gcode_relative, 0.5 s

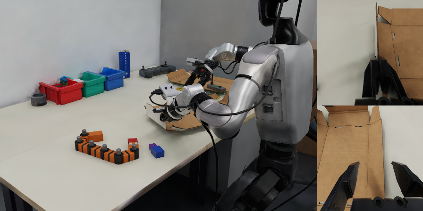R 360 -91 78, 22 68 -70, 93 -36 -6, 59. L 304 160 49, 74 -32 -59, -39 -92 0, 2. Camera -319 966 478, 58 -73 -35, -78 -62 0

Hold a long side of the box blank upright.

T1 G91 G1 X-0.6 Y9.8 Z-49.3 A-1.8 B4.5 C-0.2 S60.0
T2 G91 G1 X0.0 Y0.0 Z0.0 A0.1 B0.0 C0.0 S0.0
